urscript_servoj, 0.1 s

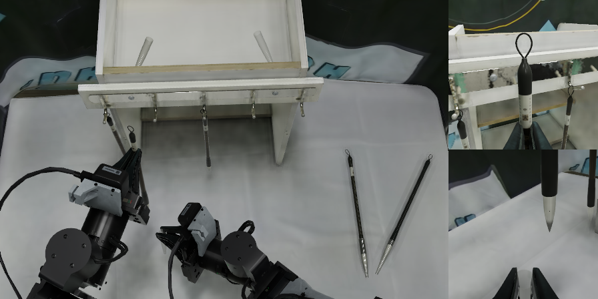R joints 48 107 49 44 -16 12, 303 109 139, 42 88 -23, 84 -47 -26, 12. L joints -27 67 47 21 -8 -1, 374 138 343, 95 -32 3, -32 -95 1, 7. Camera 79 3 1058, 39 0 -92, -1 -100 0
servoj([0.8433, 1.8686, 0.8599, 0.7603, -0.2755, 0.2085]) # right
rq_move(225) # right
servoj([-0.4694, 1.1607, 0.8262, 0.3612, -0.1448, -0.0142]) # left
rq_move(236) # left

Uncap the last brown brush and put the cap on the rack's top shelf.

servoj([0.8376, 1.7203, 0.7942, 0.6871, -0.2186, 0.1771]) # right
rq_move(255) # right
servoj([-0.4869, 1.1754, 0.8097, 0.3546, -0.1789, 0.0052]) # left
rq_move(255) # left
